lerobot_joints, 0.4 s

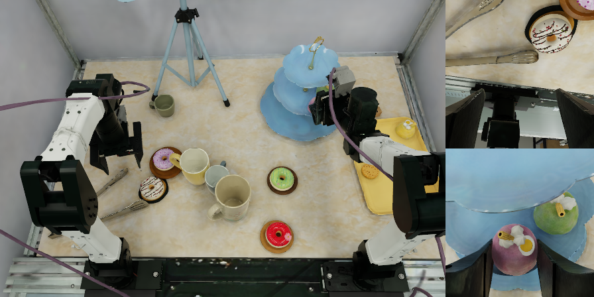R joints 5 91 45 27 -15 -4, 451 -226 134, 88 33 -34, 34 -94 -4, 44. L joints 1 94 81 -80 0 -12, 249 308 145, -5 0 -100, 22 -98 -1, 79. Camera -172 9 979, 49 4 -87, 1 -100 -4
{"right_j1.pos": 4.7, "right_j2.pos": 91.2, "right_j3.pos": 44.7, "right_j4.pos": 27.0, "right_j5.pos": -15.1, "right_j6.pos": -4.1, "right_grip.pos": 49, "left_j1.pos": 0.7, "left_j2.pos": 93.8, "left_j3.pos": 81.2, "left_j4.pos": -80.3, "left_j5.pos": -0.1, "left_j6.pos": -11.5, "left_grip.pos": 88}

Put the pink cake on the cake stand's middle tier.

{"right_j1.pos": 5.0, "right_j2.pos": 92.9, "right_j3.pos": 44.6, "right_j4.pos": 30.7, "right_j5.pos": -14.9, "right_j6.pos": -4.0, "right_grip.pos": 48, "left_j1.pos": 0.7, "left_j2.pos": 93.8, "left_j3.pos": 81.2, "left_j4.pos": -80.3, "left_j5.pos": -0.1, "left_j6.pos": -11.5, "left_grip.pos": 89}
